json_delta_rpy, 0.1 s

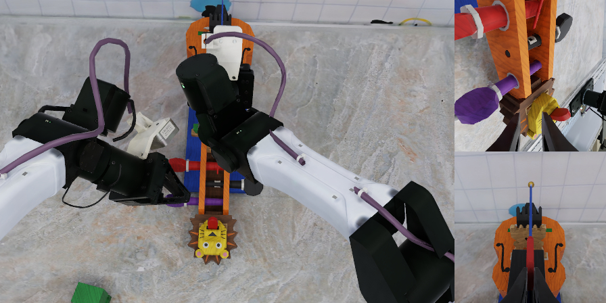R 518 8 183, 93 -1 -36, -1 -100 -1, 5. L 291 67 141, -4 -72 -70, -22 -67 71, 16. Camera 1 8 841, 47 -2 -88, 1 -100 2

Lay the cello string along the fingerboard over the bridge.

{"right": {"position": {"x": -0.8, "y": 0.1, "z": -0.7}, "grip": 0.00}, "left": {"rotation": {"roll": -0.1, "pitch": -0.6, "yaw": -0.2}}}
